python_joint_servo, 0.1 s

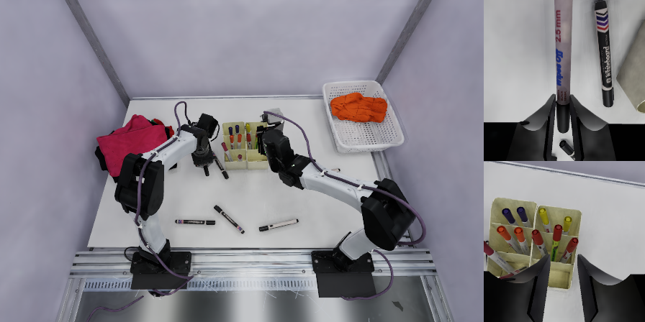R joints 44 89 59 8 33 9, 382 -57 214, 94 15 -31, 17 -98 5, 29. L joints -23 106 77 -45 -13 -37, 354 175 72, 33 10 -94, 29 -96 -1, 15. Camera -160 16 970, 51 1 -86, 0 -100 -2
right.servo_j([0.760, 1.546, 1.028, 0.134, 0.582, 0.156])
right.gripper.move(0.029)
left.servo_j([-0.396, 1.858, 1.346, -0.792, -0.228, -0.645])
left.gripper.move(0.015)

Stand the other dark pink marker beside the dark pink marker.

right.servo_j([0.536, 1.356, 0.944, -0.015, 0.297, 0.092])
right.gripper.move(0.035)
left.servo_j([-0.521, 1.879, 1.239, -0.737, -0.366, -1.036])
left.gripper.move(0.000)
